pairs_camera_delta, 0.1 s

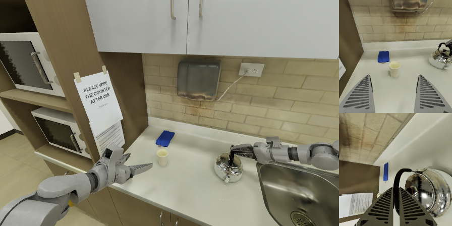R 354 206 755, -64 15 76, 50 83 25, 12. L -139 219 635, 41 5 91, 89 22 -41, 119. Base. Camera 732, -1 -87 -50

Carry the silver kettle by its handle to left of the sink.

R: position x=+9 y=-1 z=+1 rotation rx=+0.1 ry=-0.5 rz=-0.7 grip=-12 | L: position x=+0 y=+0 z=+0 rotation rx=+0.0 ry=-0.1 rz=+0.0 | base forward=+0 left=+0 turn_left=+0.0
